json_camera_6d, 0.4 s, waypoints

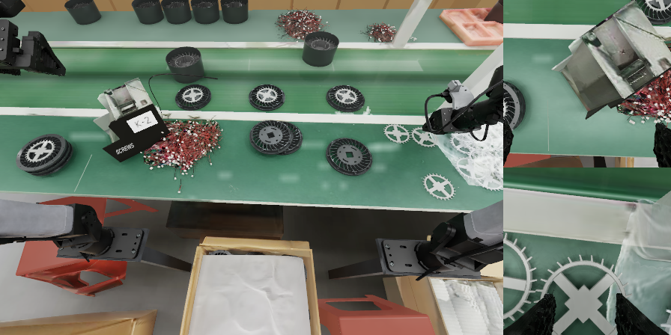R 559 -124 649, 1 5 100, 100 -5 0, 42. L -424 -194 413, 3 4 100, 100 3 -3, 94. Camera 557, -3 -50 -86
{"right": {"position": [0.559, -0.124, 0.649], "rotation": [-0.051, -0.997, 0.051, 0.999, -0.051, -0.003], "gripper": 0.042}, "left": {"position": [-0.424, -0.194, 0.413], "rotation": [0.032, -0.999, 0.042, 0.999, 0.031, -0.028], "gripper": 0.094}}

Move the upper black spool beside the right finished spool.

{"right": {"position": [0.559, -0.109, 0.662], "rotation": [-0.047, -0.996, 0.071, 0.999, -0.047, 0.004], "gripper": 0.043}, "left": {"position": [-0.424, -0.194, 0.413], "rotation": [0.032, -0.999, 0.042, 0.999, 0.031, -0.028], "gripper": 0.094}}
